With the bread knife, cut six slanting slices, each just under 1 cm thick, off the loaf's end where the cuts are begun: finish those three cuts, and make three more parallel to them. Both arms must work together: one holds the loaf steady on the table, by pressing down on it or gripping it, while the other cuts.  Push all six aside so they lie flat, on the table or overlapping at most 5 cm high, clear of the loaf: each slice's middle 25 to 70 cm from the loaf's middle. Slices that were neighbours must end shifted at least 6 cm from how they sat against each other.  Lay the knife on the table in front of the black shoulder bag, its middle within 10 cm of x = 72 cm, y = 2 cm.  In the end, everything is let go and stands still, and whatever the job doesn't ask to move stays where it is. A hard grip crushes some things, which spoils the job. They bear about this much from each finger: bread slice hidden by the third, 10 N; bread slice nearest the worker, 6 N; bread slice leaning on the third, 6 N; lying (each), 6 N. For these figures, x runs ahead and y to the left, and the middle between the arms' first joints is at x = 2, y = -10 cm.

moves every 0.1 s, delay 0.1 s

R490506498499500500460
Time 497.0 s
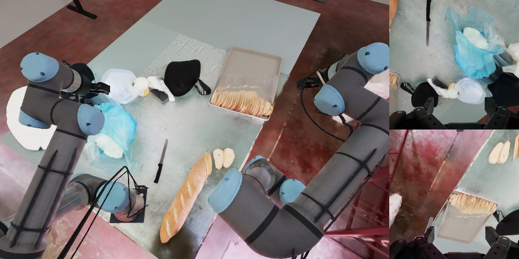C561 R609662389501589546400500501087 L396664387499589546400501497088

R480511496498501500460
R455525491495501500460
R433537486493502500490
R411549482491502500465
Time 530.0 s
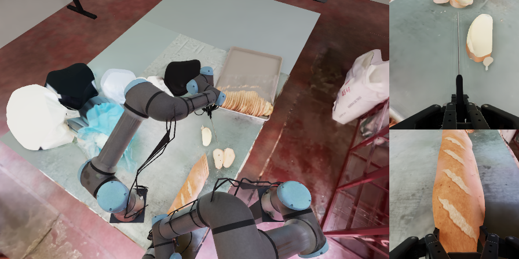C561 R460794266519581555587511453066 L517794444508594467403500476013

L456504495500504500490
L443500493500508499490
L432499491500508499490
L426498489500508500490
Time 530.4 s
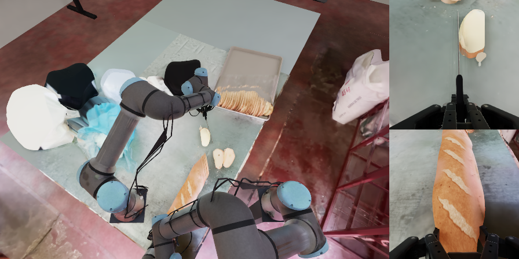C561 R460794266519581555587511453066 L507795444507594466403499477013

L422498487500506500490
L421498486500504500490
L421498486
L420498485
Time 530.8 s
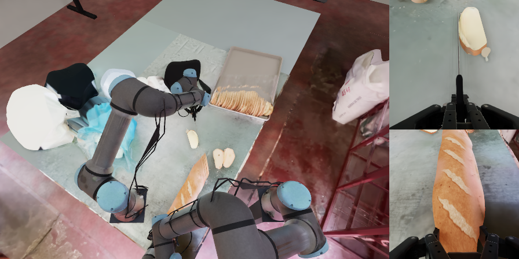C561 R460794266519581555587511453066 L489795442506594466402499482013

L420498485500502500490
L420498485
L421498485
L422498485501502499490
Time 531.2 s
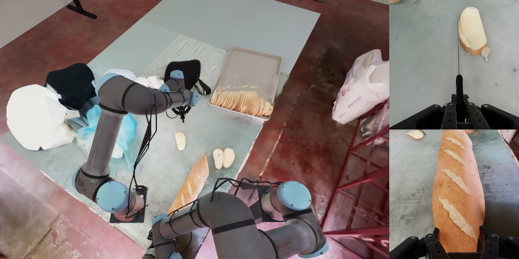C561 R460794266519581555587511453066 L470795439505594466401499484013

L432496487
L443495489
L465484490
L484475491
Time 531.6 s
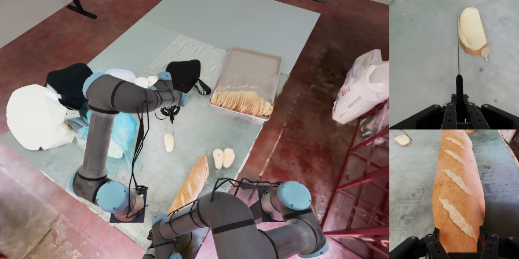C561 R460794266519581555587511453066 L453795436505594466401500485013

L514469481499500500490
L539466470497499500490
L564468457496499500490
L582471448495498499490
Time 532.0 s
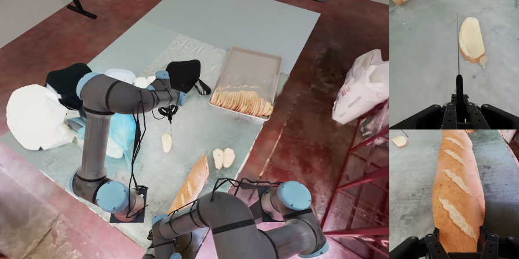C561 R460794266519581555587511453066 L454789432505594465401500485013

L591474442495498499490
L595477438494498499490
L591482434496498499490
L587486431497499499490
